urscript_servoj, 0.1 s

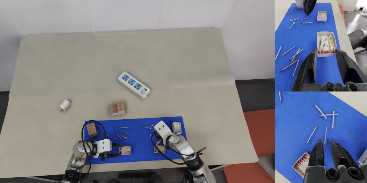R joints -38 -35 22 -11 37 78 13, 312 -88 27, 41 37 -84, 66 -75 -1, 12. L joints -16 46 -12 2 -19 9 -75, 242 90 54, 5 -88 -48, -100 -6 1, 31. Camera 60 19 1020, 44 -1 -90, 0 -100 1
servoj([-0.6692, -0.6111, 0.3880, -0.1988, 0.6470, 1.3580, 0.2201]) # right
rq_move(217) # right
servoj([-0.2756, 0.8005, -0.2061, 0.0344, -0.3258, 0.1526, -1.3166]) # left
rq_move(157) # left

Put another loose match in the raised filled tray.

servoj([-0.6811, -0.5967, 0.4286, -0.1323, 0.6171, 1.2946, 0.2374]) # right
rq_move(213) # right
rq_move(161) # left
